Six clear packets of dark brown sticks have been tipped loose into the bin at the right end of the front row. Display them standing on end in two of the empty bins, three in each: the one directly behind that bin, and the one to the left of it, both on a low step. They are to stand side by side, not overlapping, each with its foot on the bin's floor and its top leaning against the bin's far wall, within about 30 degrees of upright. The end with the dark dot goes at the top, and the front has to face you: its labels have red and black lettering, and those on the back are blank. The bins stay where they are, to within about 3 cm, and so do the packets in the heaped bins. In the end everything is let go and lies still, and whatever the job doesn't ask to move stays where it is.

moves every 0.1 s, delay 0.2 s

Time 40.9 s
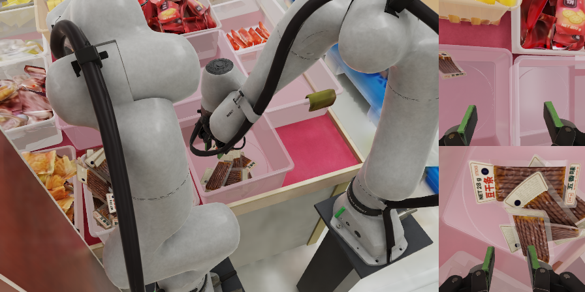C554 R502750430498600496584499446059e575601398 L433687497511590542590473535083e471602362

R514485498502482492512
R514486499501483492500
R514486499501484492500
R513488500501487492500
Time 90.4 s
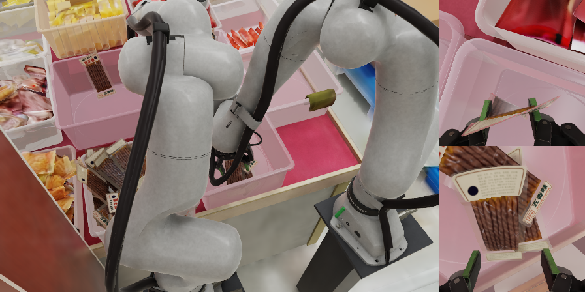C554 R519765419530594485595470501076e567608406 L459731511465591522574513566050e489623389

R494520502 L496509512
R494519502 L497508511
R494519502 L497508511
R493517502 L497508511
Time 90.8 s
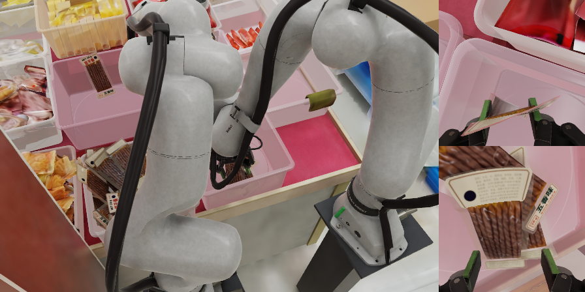C554 R520768418530594485595469501076e565610408 L459732511465591522574513566050e488624390

R494517502 L497507511
R494516502 L498507510
R493515502 L499505508
R493513502 L500502506
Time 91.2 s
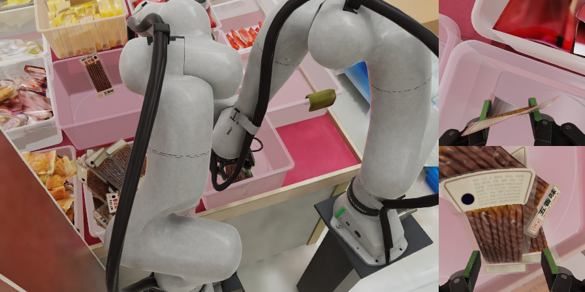C554 R521770418530594485595469501076e564610409 L458733513464591522575514565050e488625391

R492512502 L500500503
R492511502 L501498501
R492510502
R492510502 L501498499
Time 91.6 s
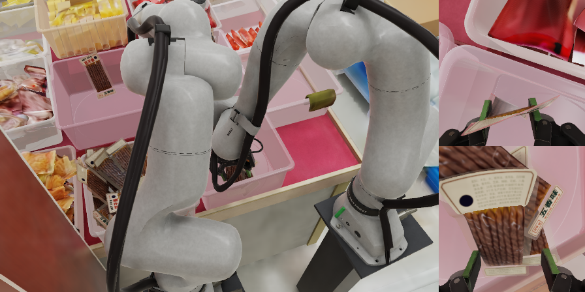C554 R520770418530594485595470501076e563611409 L458734514465591522575513565050e488626392

R494509502 L501498499
R496507501 L500499498
R497504501 L500499498
R498501501 L500499498
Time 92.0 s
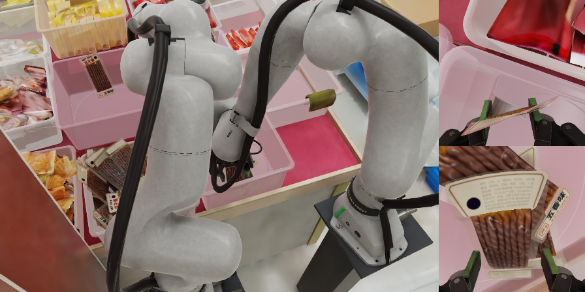C554 R519773418529595486596471501076e562612410 L458734514465591523575513565050e488626392

L500499498
R500498500 L501499498
R501498500 L501499498
R502498500 L501499498
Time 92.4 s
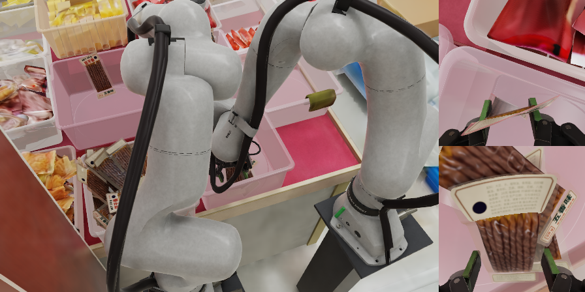C554 R518773419529595485596471501076e561613410 L458734514465591523575513565050e488626392

R502498500 L501499498
R502498500 L500500498
R502498500 L500500498
R501498500 L500500498
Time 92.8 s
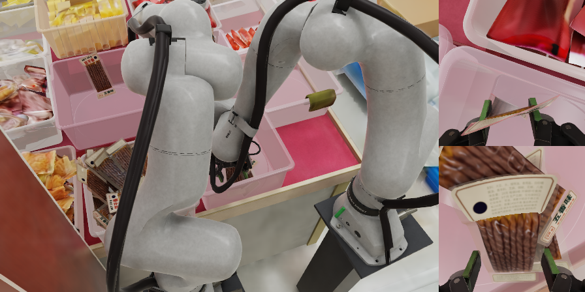C554 R518773419529595486596471501076e562613410 L458734514465591523575513565050e489626392

R501498499 L500500498
R501498499 L500500498
R501498499 L500500498
R501498499
R501498499
R502498499
R502498499
R502499500
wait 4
